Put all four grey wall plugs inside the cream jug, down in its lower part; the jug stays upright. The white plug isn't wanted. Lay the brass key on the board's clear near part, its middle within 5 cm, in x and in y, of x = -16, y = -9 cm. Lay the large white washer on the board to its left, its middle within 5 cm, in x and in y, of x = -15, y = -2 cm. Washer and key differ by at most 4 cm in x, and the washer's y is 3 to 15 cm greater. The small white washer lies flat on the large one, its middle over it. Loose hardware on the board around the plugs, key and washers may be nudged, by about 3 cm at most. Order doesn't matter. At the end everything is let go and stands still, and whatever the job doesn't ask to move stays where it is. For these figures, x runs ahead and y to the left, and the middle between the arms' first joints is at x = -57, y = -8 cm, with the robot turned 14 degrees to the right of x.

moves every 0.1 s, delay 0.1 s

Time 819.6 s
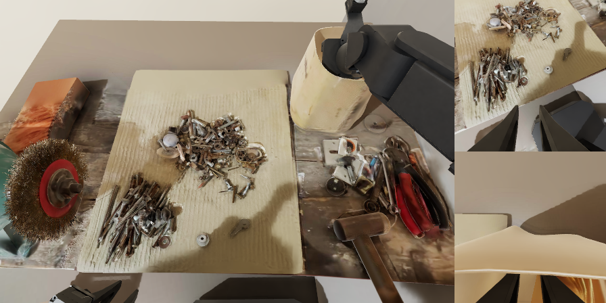C565 R557600344499582557600500501022e579533248 L467594238528572564592500460024e390531182

R496486505499499500500
R497481506498500500500
R500474508498502499500
R500471506497500500500
R502472502496501500500
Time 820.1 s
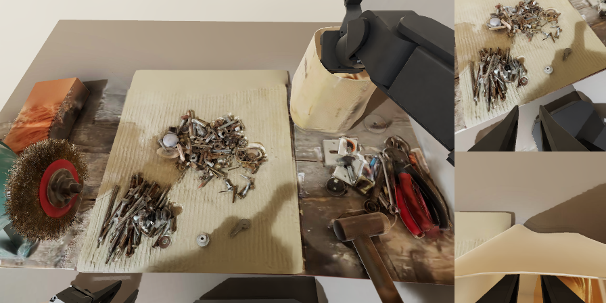C565 R555596344499585553600500502022e576530248 L467594238528572564592500460024e390531182

R504471499494501500500
R502468497493500500500
R502460496493499500500
R503454494491499500500
R501449491494500500500
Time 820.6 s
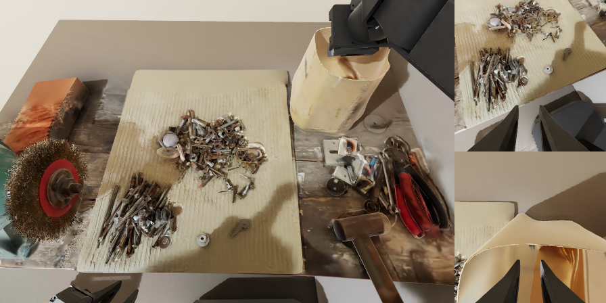C565 R554585340499593537600500502022e576522249 L467594238528572564592500460024e390531182

R499446489497501500500
R483452487506497500500
R470458489516497500500
R471476489511493499500e521501498
R482489492503493500500e509503499
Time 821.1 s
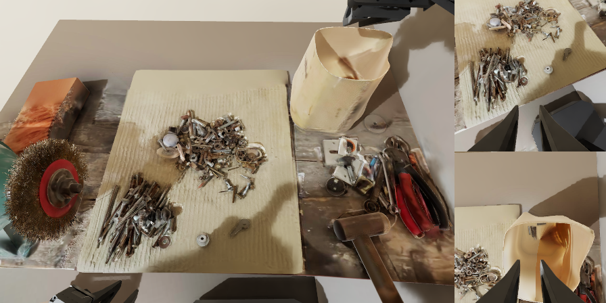C565 R550565335501590543600499499022e587514249 L467594238528572564592500460024e390531182

R497498498
R503504498
R504504499
R503502499
R504501499
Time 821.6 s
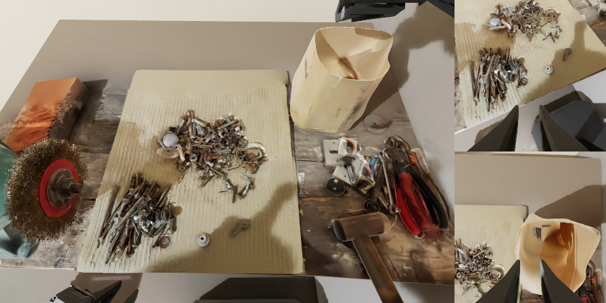C565 R547563334500590545600499502022e588514249 L467594238528572564592500460024e390531182

R504500500
R502501500
hold
hold
hold
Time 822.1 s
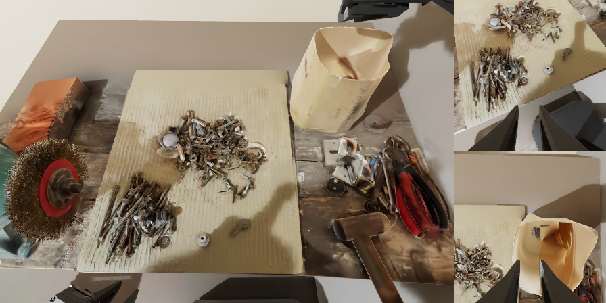C565 R548563334500590544600499502022e589514249 L467594238528572564592500460024e390531182

hold
hold
hold
hold
hold
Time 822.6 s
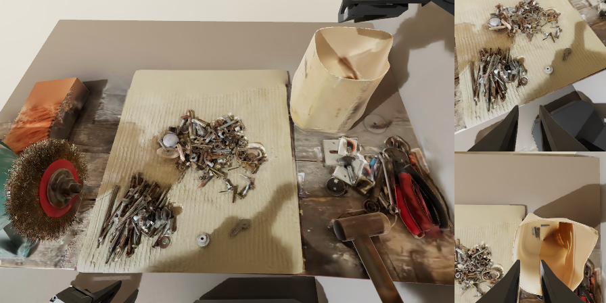C565 R548563334500590544600499502022e589514249 L467594238528572564592500460024e390531182

hold
hold
hold
hold
hold
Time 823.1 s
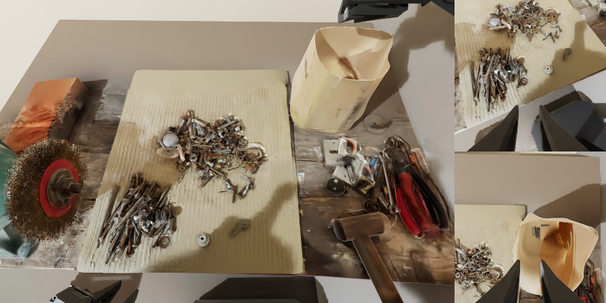C565 R548563334500590544600499502022e589514249 L467594238528572564592500460024e390531182

done
